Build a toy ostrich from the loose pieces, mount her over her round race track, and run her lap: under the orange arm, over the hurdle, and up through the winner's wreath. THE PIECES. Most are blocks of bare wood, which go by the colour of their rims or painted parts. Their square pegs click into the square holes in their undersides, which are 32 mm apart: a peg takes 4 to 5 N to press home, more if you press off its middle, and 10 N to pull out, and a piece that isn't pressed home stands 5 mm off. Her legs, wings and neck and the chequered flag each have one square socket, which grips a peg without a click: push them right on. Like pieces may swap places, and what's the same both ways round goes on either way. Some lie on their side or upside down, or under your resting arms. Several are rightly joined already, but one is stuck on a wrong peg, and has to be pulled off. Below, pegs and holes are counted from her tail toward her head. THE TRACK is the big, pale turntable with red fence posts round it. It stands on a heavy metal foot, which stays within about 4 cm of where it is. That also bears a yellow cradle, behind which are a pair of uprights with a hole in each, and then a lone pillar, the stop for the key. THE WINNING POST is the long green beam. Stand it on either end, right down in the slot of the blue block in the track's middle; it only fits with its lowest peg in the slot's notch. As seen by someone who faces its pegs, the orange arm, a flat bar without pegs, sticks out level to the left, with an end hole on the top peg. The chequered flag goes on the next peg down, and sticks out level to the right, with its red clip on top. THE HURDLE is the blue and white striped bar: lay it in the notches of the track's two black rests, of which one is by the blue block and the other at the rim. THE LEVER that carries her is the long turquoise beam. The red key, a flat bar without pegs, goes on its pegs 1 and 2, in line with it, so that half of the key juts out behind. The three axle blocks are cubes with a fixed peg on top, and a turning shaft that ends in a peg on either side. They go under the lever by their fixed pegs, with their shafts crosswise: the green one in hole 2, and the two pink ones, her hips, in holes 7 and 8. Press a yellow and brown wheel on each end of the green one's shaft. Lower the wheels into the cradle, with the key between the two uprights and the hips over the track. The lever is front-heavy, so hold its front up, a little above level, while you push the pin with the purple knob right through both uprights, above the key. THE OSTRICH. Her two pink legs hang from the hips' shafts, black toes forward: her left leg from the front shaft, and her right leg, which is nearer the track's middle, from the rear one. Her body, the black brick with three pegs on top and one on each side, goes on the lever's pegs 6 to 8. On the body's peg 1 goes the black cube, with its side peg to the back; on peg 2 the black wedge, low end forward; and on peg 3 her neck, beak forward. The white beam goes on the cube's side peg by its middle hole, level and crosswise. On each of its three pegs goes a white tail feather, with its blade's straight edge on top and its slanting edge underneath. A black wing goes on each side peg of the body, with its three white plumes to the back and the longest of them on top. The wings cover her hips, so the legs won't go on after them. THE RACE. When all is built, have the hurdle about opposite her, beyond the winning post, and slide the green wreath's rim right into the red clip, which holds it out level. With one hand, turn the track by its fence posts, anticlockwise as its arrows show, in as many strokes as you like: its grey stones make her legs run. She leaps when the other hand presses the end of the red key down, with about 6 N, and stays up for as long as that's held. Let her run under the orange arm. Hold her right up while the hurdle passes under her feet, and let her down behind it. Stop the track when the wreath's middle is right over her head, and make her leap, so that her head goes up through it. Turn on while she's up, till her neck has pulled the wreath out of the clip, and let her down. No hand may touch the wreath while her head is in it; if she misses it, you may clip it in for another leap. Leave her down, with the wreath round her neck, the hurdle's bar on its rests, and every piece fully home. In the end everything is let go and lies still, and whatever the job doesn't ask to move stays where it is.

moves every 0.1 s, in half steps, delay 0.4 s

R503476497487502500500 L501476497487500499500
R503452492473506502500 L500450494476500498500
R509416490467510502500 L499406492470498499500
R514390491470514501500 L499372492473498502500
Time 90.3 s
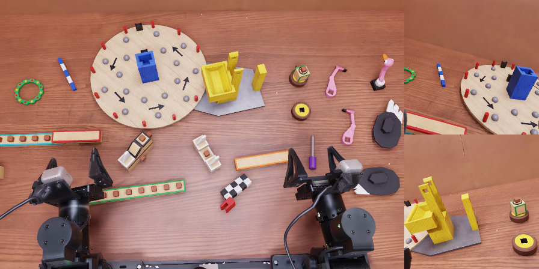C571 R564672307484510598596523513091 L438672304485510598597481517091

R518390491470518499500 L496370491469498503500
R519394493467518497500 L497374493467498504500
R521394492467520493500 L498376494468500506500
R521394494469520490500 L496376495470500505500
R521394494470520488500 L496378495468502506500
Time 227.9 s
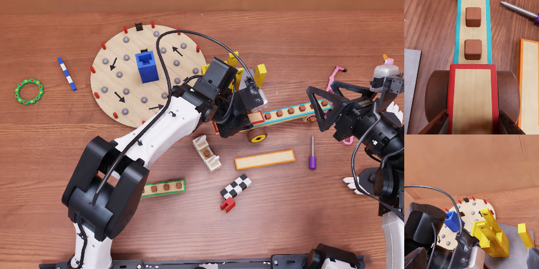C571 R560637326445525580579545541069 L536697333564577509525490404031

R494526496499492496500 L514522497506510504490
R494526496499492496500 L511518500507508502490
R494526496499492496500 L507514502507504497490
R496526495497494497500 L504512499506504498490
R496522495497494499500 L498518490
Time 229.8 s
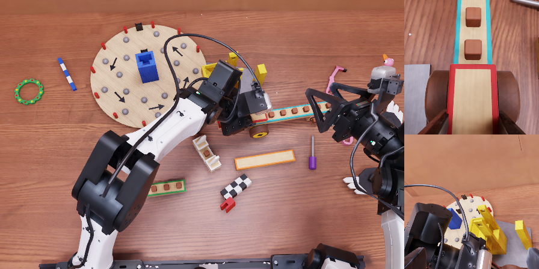C571 R560639326445527579580544541069 L538702335564576512519500402031

L500508494
L500508494
L502506493
L500506494
L500506494
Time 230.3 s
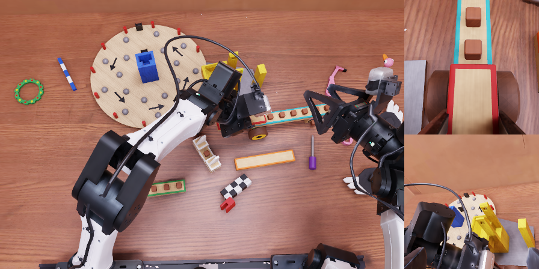C571 R559640326443527578579545542069 L538702335564576512519499402031

L500506494
L500506496
L500506496
L500504496
L500504496
L500504496
L500504496
L500504496
L500504496
L501504497
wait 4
L499508498
L499514498
L499514498
L499518498
L497520497
L497520497
L496518495
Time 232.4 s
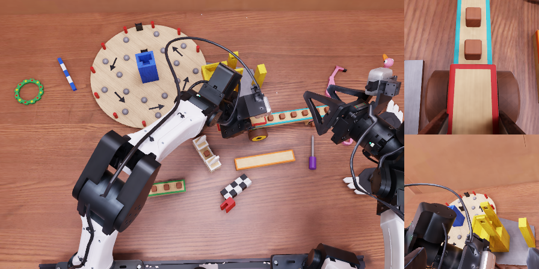C571 R559640326443527578579545542069 L538703334564576512518500402031

L496516495
L496516495
L496516495
L496516495
L496516495
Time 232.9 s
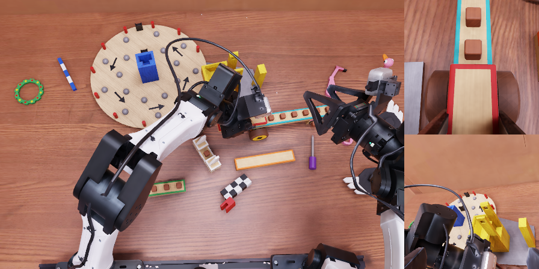C571 R559640326443527578579545542069 L538703335564576512518500402031

L496516495
L496516495
L494516496
L494514496
L494512496
L494514496
L494514496
L494512496
L494512496
L494512496
L494512496
L494512496
L494512496
L500502500497500503523
L505492502497500503523
L507488506498500501519
L514464520509500495500
L516452526512500491500
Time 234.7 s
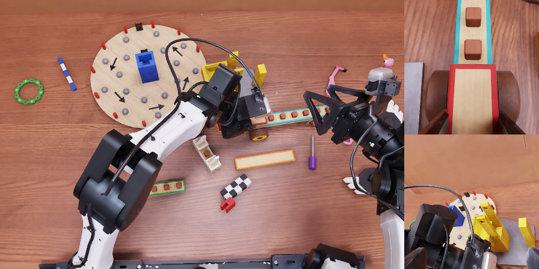C571 R559640326443527578579545542069 L538704334564576512518500402034

L516452526512500491500
L516450526512500491500
L516450526512500491500
L516450526512500491500
L516450526512500491500
L516450526512500491500
L515456522510500492500
L508468516509500495500
L504478509505500496500
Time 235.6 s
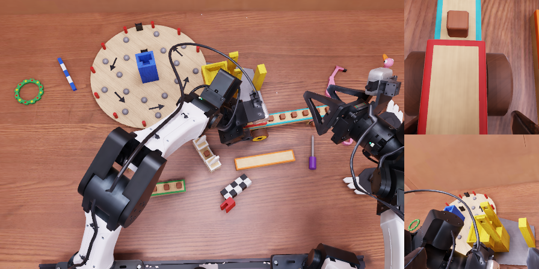C571 R559640326443527578579545542069 L537708332561579507518495402053

L502480506
L502480506
L502480506
L502480506
L502480506
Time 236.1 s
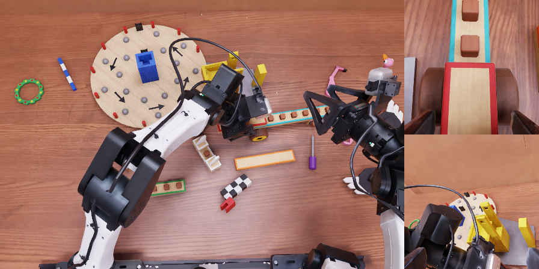C571 R559640326443527578579545542069 L539705334563577509518497402053

L502480506
L502482506
L502482506
L502482506
L502482506
L502484506
L501486504
L501486504
L501486504
L501486504
L501486504
L501486502
L501488502
L501492502
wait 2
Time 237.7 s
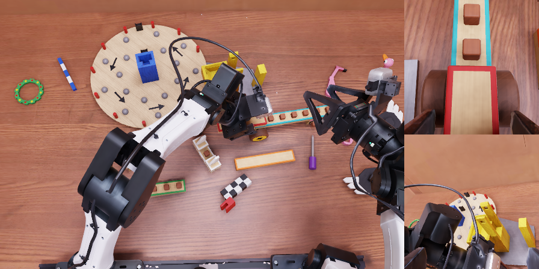C571 R559640326443527578579545542069 L539704334563577510518498402053

hold
L478474498502498499500
L457450493
L435444482502496499500
L417462473499494503500
L412492465492494507500
L410516459489492511500
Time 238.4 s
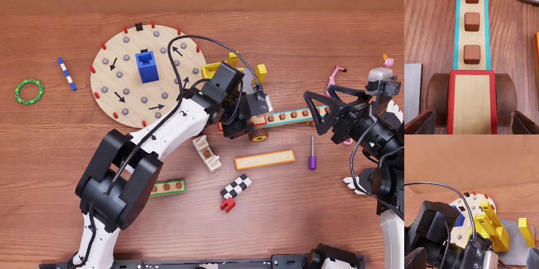C571 R559640326443527578579545542069 L538699334564576511518500402053

L409526457489492511500
L408526454489490511500
L433528465490492508500
L433528463490490508500
L424534458489488511500
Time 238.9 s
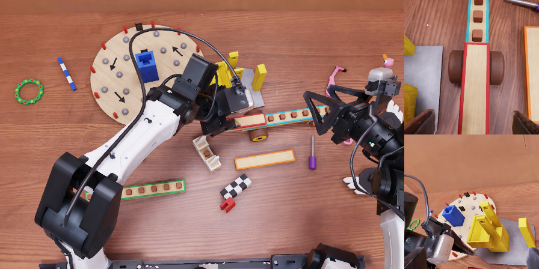C571 R559640326443527578579545542069 L521687330563576517524502403053

L408534455487486511500
L432530468489490511500
L432532468489488511500
L425538460489484511500
L407538452488480513500
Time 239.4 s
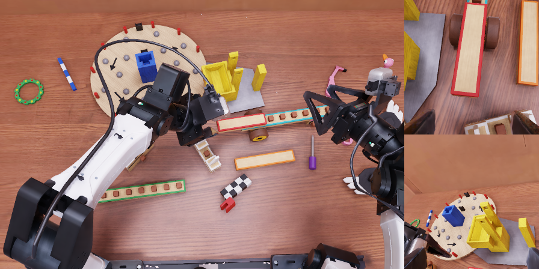C571 R559640326443527578579545542069 L507686325560577520531501405053

L431534464489486511500
L430536467489484511500
L421542461485482512500
L408542454484478515500
L434536467489484511500
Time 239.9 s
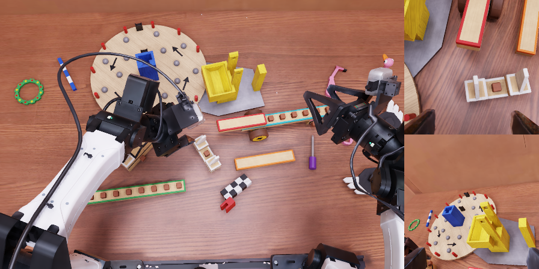C571 R559640326443527578579545542069 L495684320557578525539501408053

L434538467489482511500
L424544458485478510500
L409544451483472511500
L435538465486480509500
L435540465486480509500
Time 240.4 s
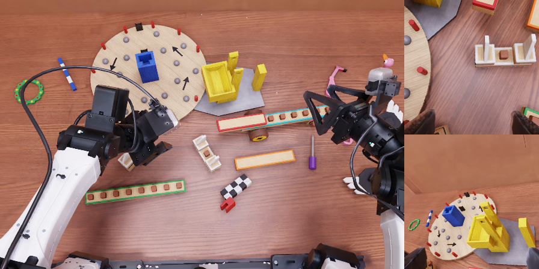C571 R559640326443527578579545542069 L483684316552580530548501413053

L427544459482476509500
L418546452480470510500
L441540462484480508500
L451548467484480508500
L455556470483480506500
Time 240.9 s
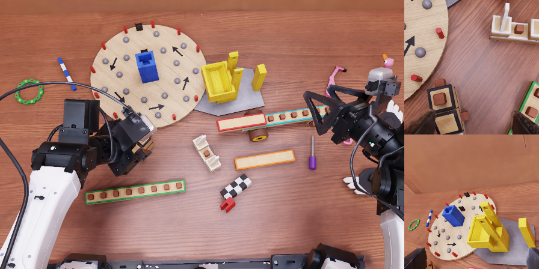C571 R559640326443527578579545542069 L467685311544582536564499423053

L454558468482478504500
L460554472484480504500
L473546478486486503500
L485546484486492503500
L494548489486494503500
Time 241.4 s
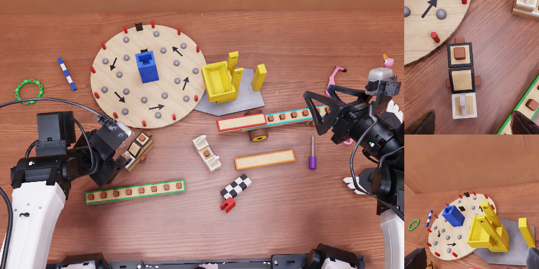C571 R559640326443527578579545542069 L458687308538584539572499431053

L498552490484494502500
L500558489481494501500
L504560488479496501500
L506560487481496501500
L504556483481496501500
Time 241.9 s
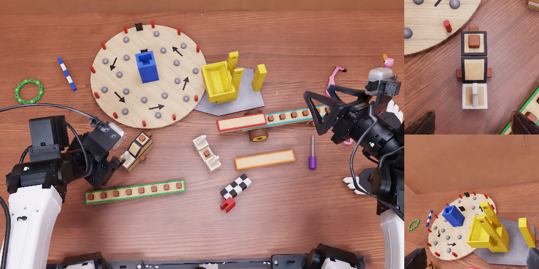C571 R559640326443527578579545542069 L455688309535584542575501434053

L500550478481496501500
L500548477482496503500
L498546477482496503500
L500546477482496503500
L500546477484496502500
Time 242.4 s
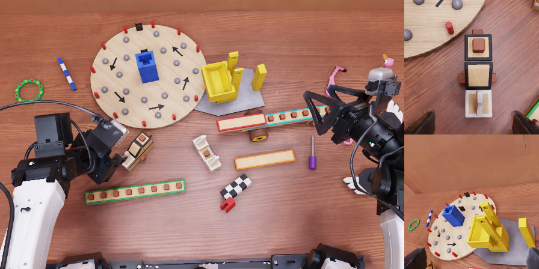C571 R559640326443527578579545542069 L456690310535584541575500434053

L500546477483496500500
L498544477483496500500
L499542479484496502500
L499542479484496502500
L499542479484496502500
